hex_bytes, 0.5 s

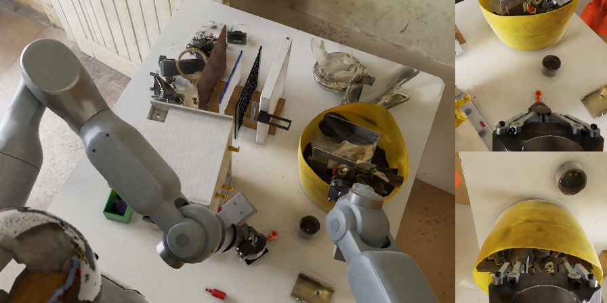R 270 1015 437, 17 78 60, -96 -1 28, 39. L 62 1032 327, 41 87 27, 56 0 -83, 0. Camera 1156, 0 89 46, 100 0 0

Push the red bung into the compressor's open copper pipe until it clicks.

91F93951983A9A9AD6AA6800800800800800800FFF
